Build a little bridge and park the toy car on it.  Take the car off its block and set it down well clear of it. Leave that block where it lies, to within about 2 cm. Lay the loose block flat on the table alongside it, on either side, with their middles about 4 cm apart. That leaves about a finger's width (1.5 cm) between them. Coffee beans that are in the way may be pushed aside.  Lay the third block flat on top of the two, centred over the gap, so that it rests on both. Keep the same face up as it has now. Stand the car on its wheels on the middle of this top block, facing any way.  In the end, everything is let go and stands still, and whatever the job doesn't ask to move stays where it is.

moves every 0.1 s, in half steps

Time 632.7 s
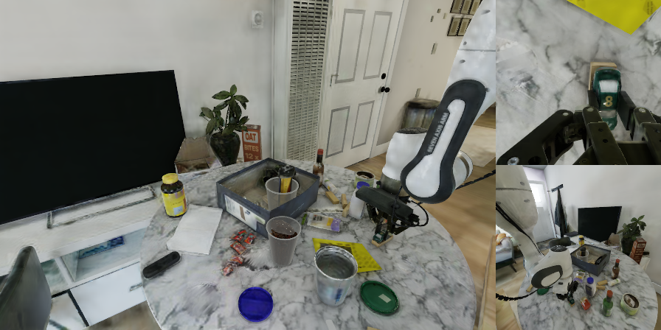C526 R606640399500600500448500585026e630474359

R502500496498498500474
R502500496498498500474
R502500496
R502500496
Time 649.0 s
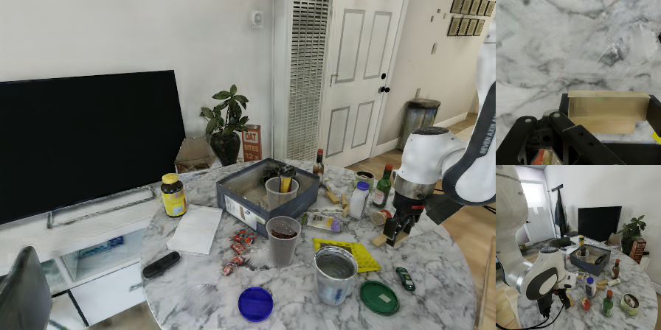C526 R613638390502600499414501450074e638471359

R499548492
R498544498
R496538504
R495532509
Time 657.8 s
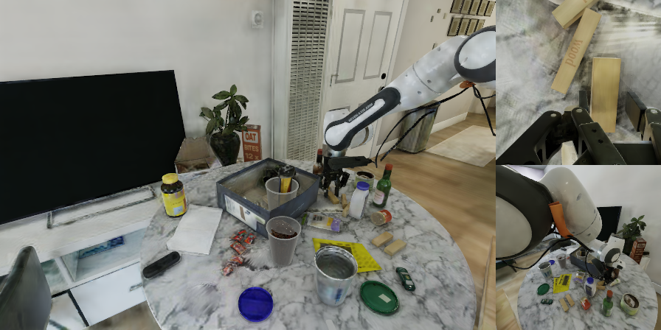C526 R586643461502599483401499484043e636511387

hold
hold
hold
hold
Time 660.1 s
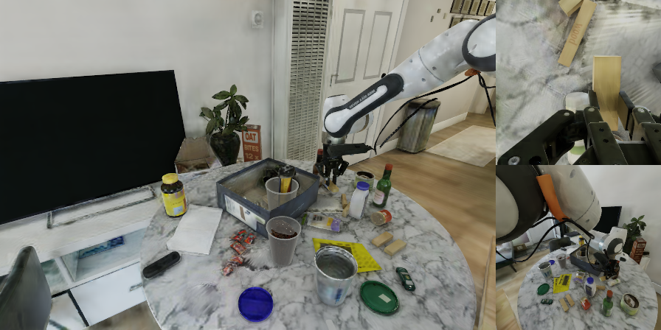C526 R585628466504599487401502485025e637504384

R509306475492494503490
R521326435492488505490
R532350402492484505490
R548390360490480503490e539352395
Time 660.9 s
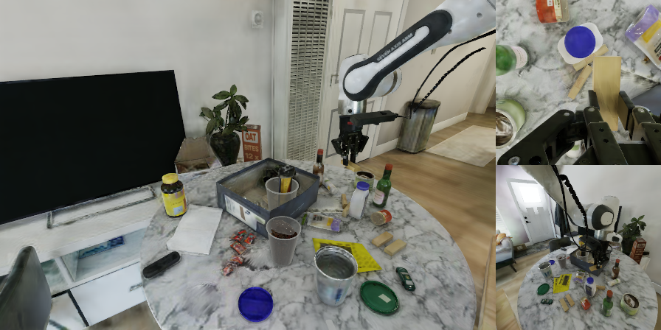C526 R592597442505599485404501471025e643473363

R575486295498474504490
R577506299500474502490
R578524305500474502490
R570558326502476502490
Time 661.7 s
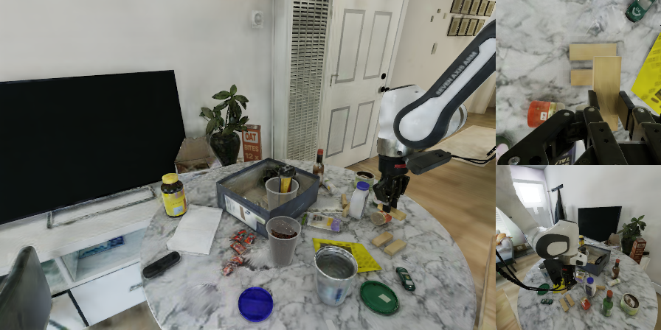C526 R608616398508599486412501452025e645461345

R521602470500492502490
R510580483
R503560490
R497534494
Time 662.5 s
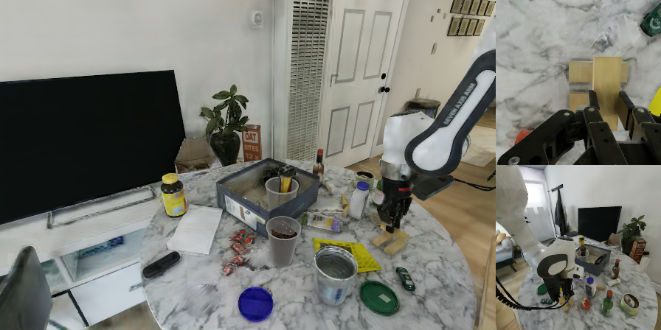C526 R610629394507599486413499450024e645467356

R497498506
R499498506
hold
hold
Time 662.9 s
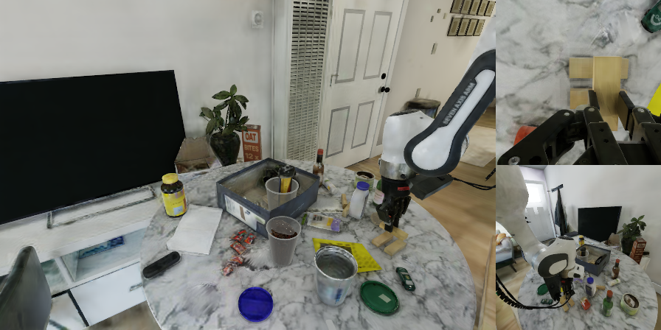C526 R610629395507599487413500450024e645467356

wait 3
R502508498
R502518498
R500528498
R498538500
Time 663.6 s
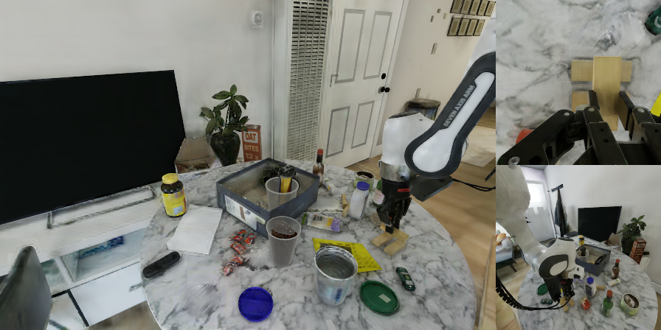C526 R610631395509599486414501450024e644468357

R494542503
R494542503
R494536503
R494532503
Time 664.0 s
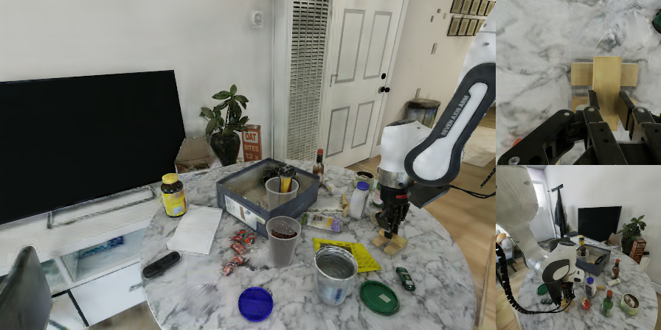C526 R611636395509599486414500450024e643471361

R492524503
R492520503
R494512503
R494508503
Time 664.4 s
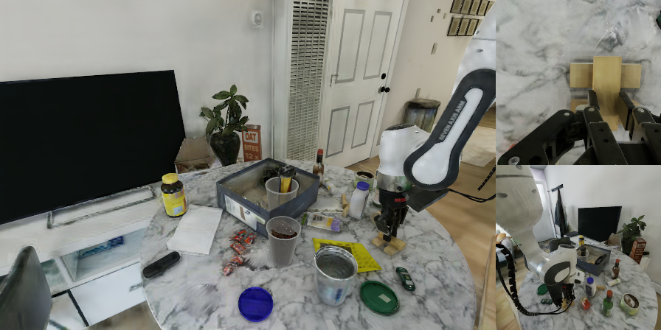C526 R610639395509599486414500450025e642473363

R494504503
R494502503
R496502502
R496502502
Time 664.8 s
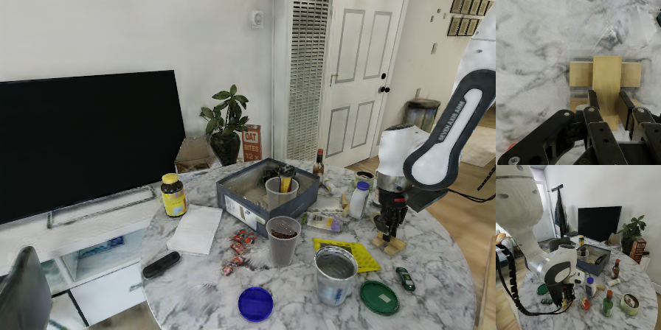C526 R610639395508599486413500450025e642474364

hold
hold
hold
hold
hold
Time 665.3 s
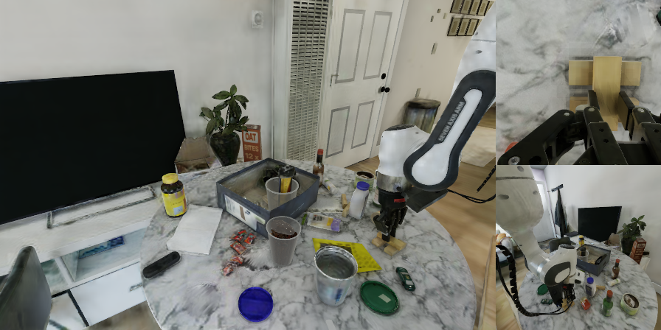C526 R610639395508599486413500450025e642474364

R500500498500500500531
R500500498500500500531
R500500498498500500531
R500500498498500500522
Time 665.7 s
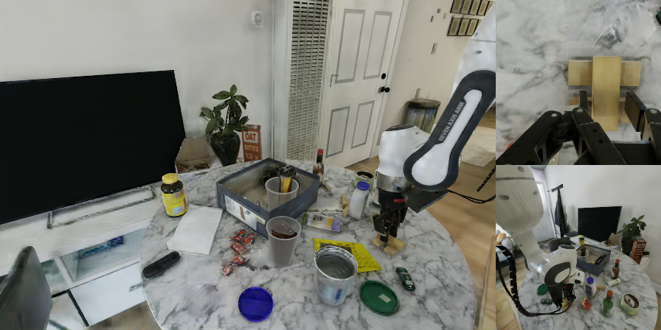C526 R610639395508599486413500450046e642474364

R500488500500500500513
R500476500
R500446496500504500500
R499418492500508500500
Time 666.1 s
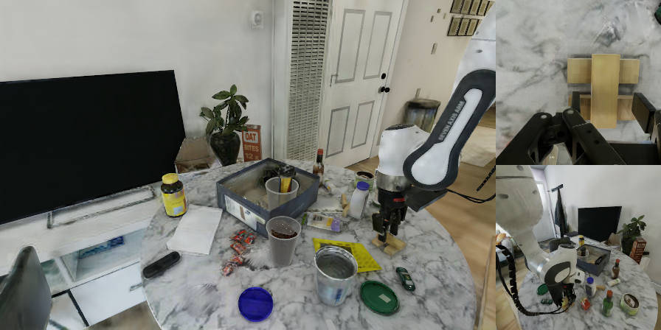C526 R609638396507599487413499451055e642473362

R498398460504528500500
R502390427508546499500
R504406389514566499500
R506422365518580498500
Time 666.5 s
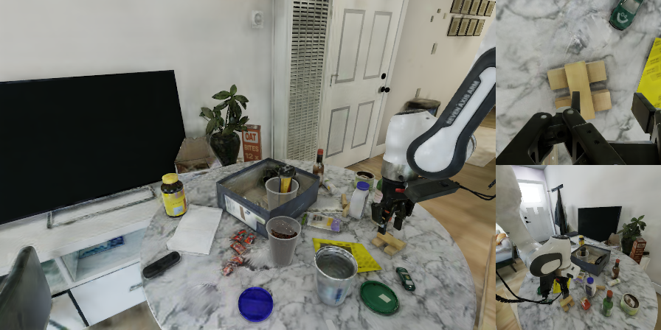C526 R605627388502599489404499473055e643465351

R507444360520580498500
R510460366520576498500
R512476388516562496500
R512486406514550497500
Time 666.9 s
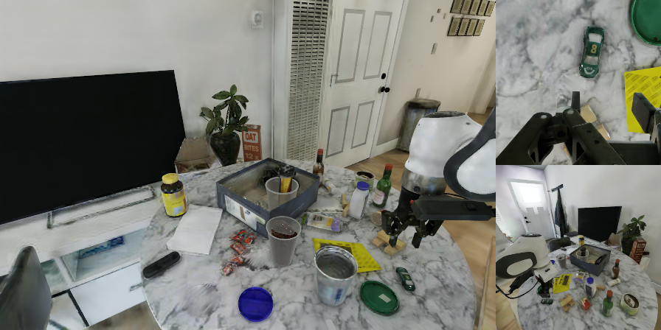C526 R603623370499600496400500509055e641459337

R513494432508532497500
R511500453506516495500
R514498476504508496500
R513496493504504498500
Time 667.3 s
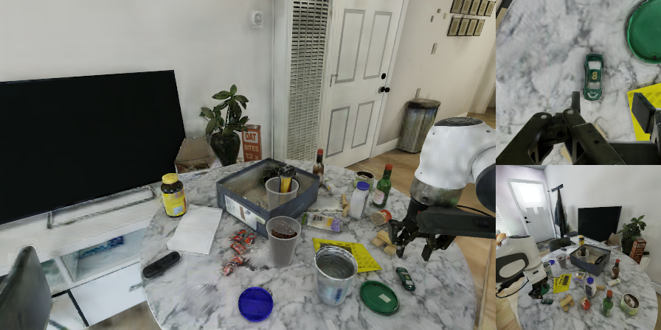C526 R603624362500600497402501519055e640458335

R512494499
R510494499
R510494497
R510494495
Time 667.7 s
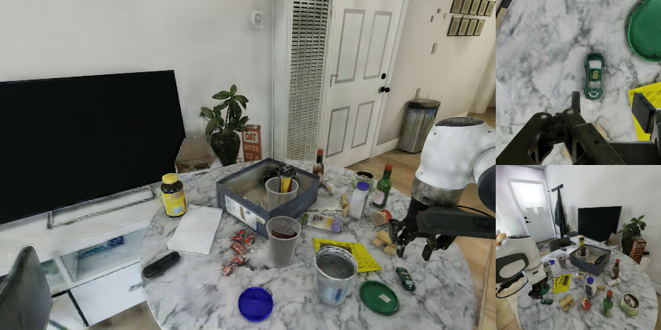C526 R604624362500600498402501519055e640458334

R508494497
R508494499
R504494502
R502494502
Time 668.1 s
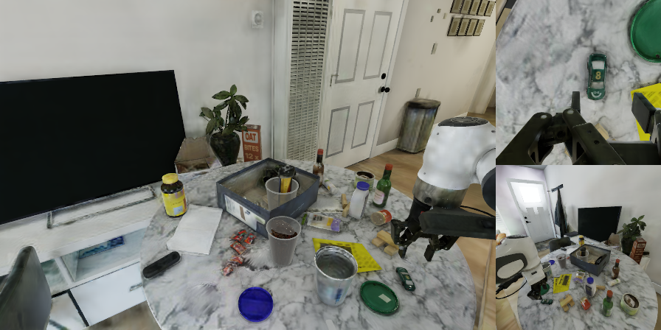C526 R605623362500600498402501519055e640458333

hold
hold
hold
hold
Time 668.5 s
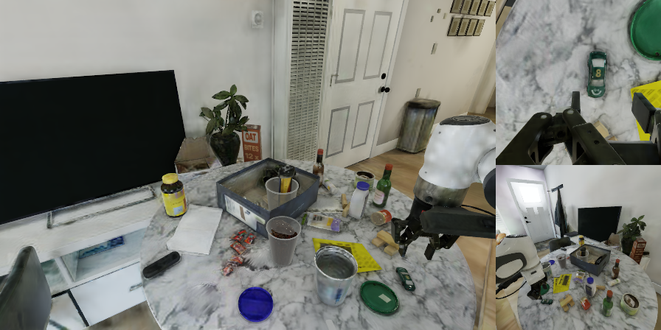C526 R605623362500600499402501519055e640457332

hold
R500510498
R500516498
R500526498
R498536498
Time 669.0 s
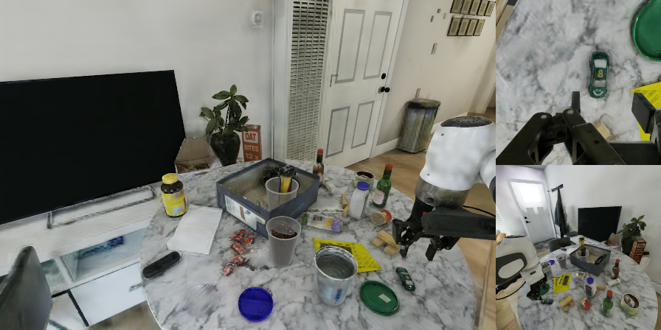C526 R605623362501600500402501519055e640458333

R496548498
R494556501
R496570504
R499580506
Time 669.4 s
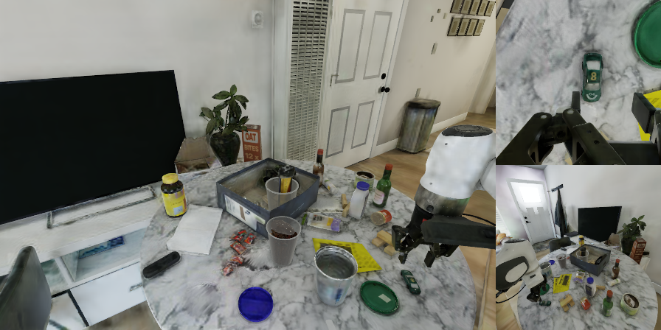C526 R605628360499600500402499519055e634461338

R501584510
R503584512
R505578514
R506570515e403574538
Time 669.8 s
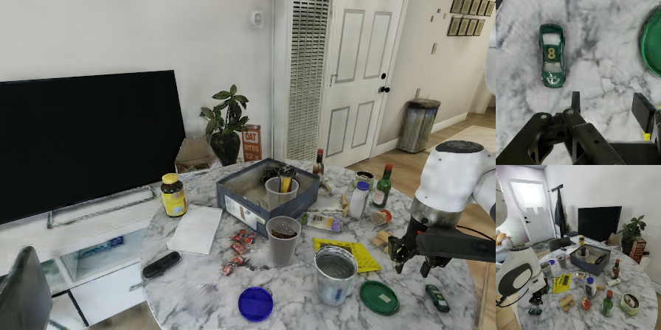C526 R604636360499600499402499519055e623468344

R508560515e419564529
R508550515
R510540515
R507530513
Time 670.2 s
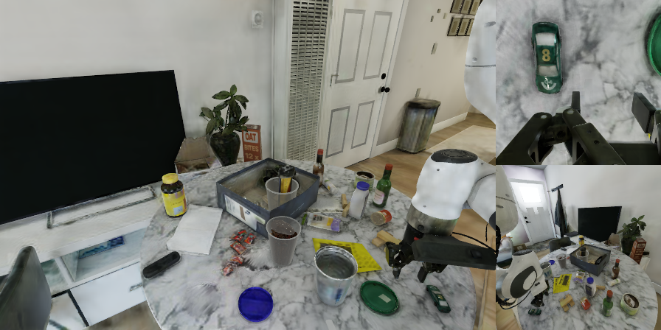C526 R604640360500600499402500520055e616473346

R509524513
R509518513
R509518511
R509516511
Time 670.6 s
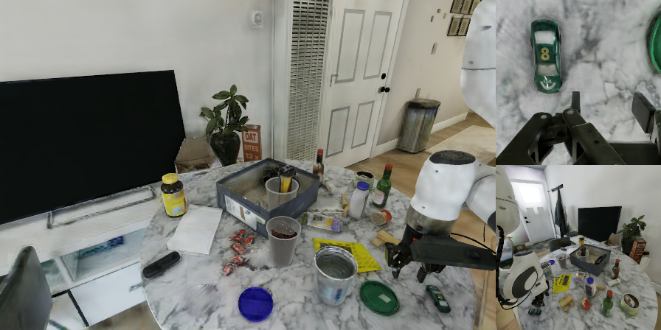C526 R604641361500600499402500520055e614474347

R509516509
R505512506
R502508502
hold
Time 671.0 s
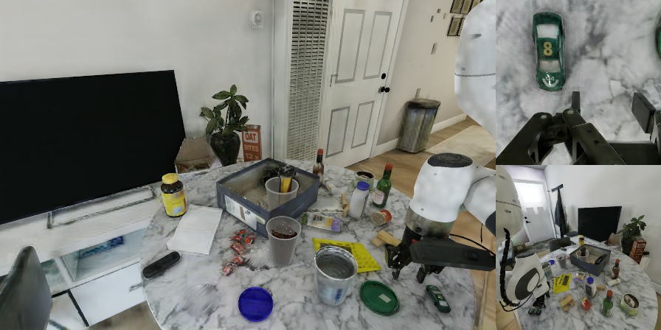C526 R605643362501600499402501519055e613476348

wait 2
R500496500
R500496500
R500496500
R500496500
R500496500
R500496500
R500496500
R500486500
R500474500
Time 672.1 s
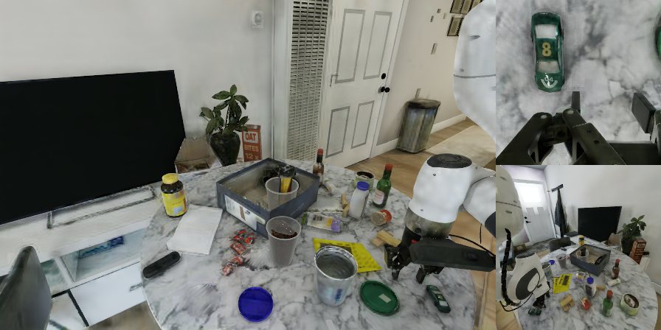C526 R604643362500600499402501519055e613476348

R502458500
R506444497e576440478
R511440493498500500500e597436486
R517442486496498500500e612438492
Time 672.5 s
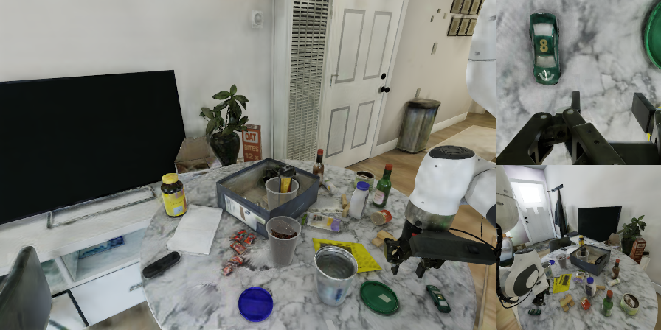C526 R604638362499600498402500519055e620471347

R524450483494498501500
R528460483492500499500
R528472483490500499500
R526478481490498499500
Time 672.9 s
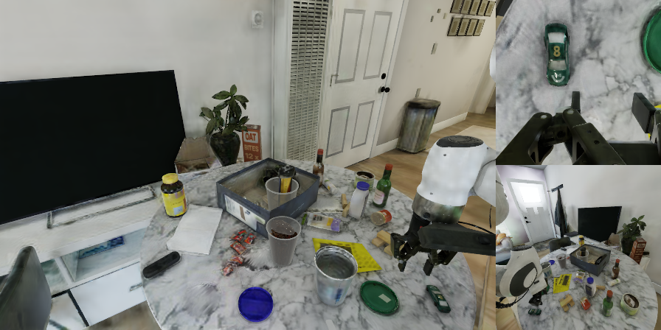C526 R606633360498600494402499520055e634466350

R528484481490496499500
R530490479488496497500
R530492477486496497500
R530494475484496498500
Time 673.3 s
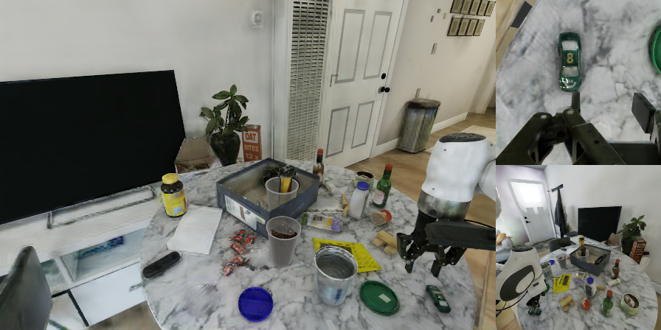C526 R609632357498599488402500520055e644465352

R533494472482496498500
R535498466478494498500
R534512458478494502500
R529524453477496506500
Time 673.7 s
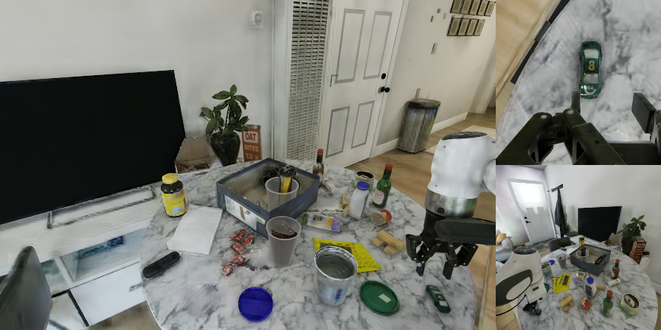C526 R615632354499598480402503519055e652465354

R517538454483496508500
R506548461487496507500
R495550470493496507500e461554568
R488548477494496505500
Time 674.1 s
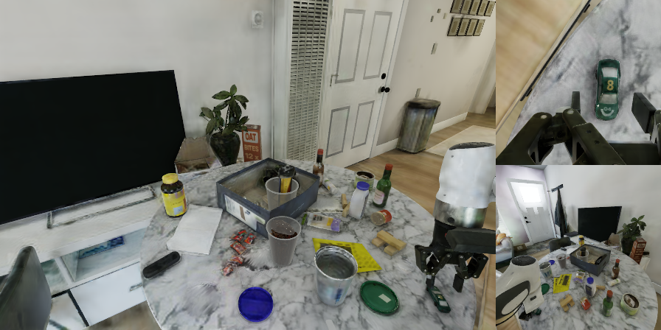C526 R618637349497597475402501517055e651469360

R484542486
R485536492
R485526496
R488518497
